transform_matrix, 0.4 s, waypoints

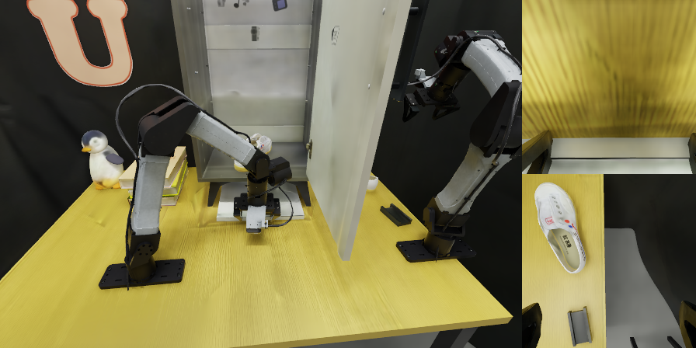R 274 -446 306, 48 -2 -88, 0 -100 2, 98. L 177 93 16, 25 1 -97, 7 100 2, 96. Camera -475 141 550, 87 -8 -49, -10 -100 -1
right matrix: 0.876 -0.003 0.483 0.274 0.008 -1.000 -0.020 -0.446 0.483 0.022 -0.875 0.306; gripper: 0.098
left matrix: -0.967 0.067 0.247 0.177 0.071 0.997 0.006 0.093 -0.246 0.023 -0.969 0.016; gripper: 0.096

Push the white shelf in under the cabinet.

right matrix: 0.875 -0.002 0.484 0.274 0.008 -1.000 -0.020 -0.446 0.484 0.021 -0.875 0.306
left matrix: -0.954 0.045 0.297 0.190 0.048 0.999 0.005 0.090 -0.297 0.019 -0.955 0.023; gripper: 0.097
